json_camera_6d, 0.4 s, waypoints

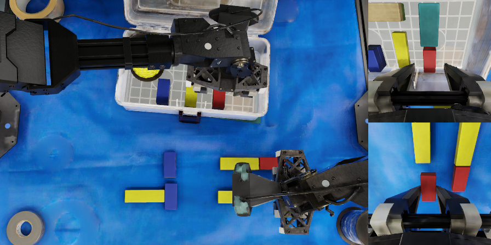R 201 145 731, 0 21 98, 1 -98 21, 25. L 79 -70 750, -2 21 98, 100 9 0, 50. Camera 787, 0 -21 -98
{"right": {"position": [0.201, 0.145, 0.731], "rotation": [-1.000, -0.010, 0.007, 0.012, -0.977, 0.215], "gripper": 0.025}, "left": {"position": [0.079, -0.070, 0.750], "rotation": [0.092, -0.973, 0.213, 0.996, 0.093, -0.004], "gripper": 0.050}}

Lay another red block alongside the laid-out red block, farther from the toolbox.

{"right": {"position": [0.201, 0.145, 0.731], "rotation": [-1.000, -0.009, 0.009, 0.011, -0.977, 0.214], "gripper": 0.014}, "left": {"position": [0.077, -0.073, 0.751], "rotation": [0.086, -0.974, 0.212, 0.996, 0.086, -0.005], "gripper": 0.051}}
